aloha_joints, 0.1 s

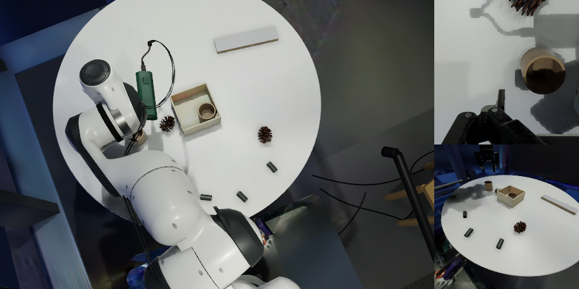R joints 15 22 -5 -101 4 121 -65, 636 125 122, 0 1 -100, -97 26 0, 73. Camera 203 19 1212, 23 -10 -97, -38 -92 0
[0.269, 0.380, -0.088, -1.759, 0.071, 2.117, -1.142, 0.83]

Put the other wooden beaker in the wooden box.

[0.272, 0.409, -0.088, -1.722, 0.055, 2.103, -1.124, 0.83]
